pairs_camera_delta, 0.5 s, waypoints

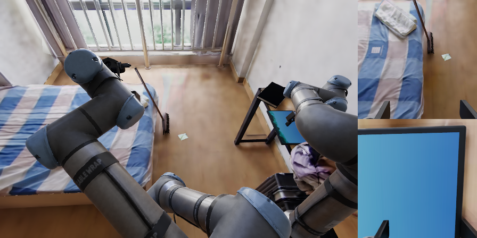R 644 38 964, -13 63 76, 99 7 10, 88. L -219 -61 675, -4 18 98, 100 -4 4, 88. Camera 769, 1 -63 -77

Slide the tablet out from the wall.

R: position x=-6 y=-2 z=-2 rotation rx=+0.1 ry=+0.0 rz=+0.0
